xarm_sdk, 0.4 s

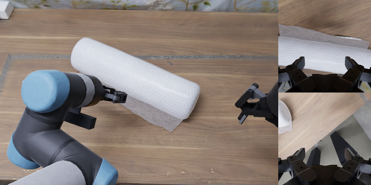R 326 -249 299, -3 1 -100, -66 -75 1, 85. L 509 90 162, 52 -28 -81, 36 93 -9, 85. Camera 109 -3 790, 53 1 -85, 1 -100 0
right.set_servo_cartesian([325.7, -248.8, 298.6, 179.2, 1.6, -41.2])
right.set_gripper_position(849)
left.set_servo_cartesian([508.8, 89.9, 161.6, -173.8, 35.3, 162.4])
left.set_gripper_position(849)

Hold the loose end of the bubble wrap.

right.set_servo_cartesian([325.6, -248.8, 298.5, 179.2, 1.6, -41.2])
left.set_servo_cartesian([510.2, 83.0, 156.2, -179.9, 38.1, 151.3])
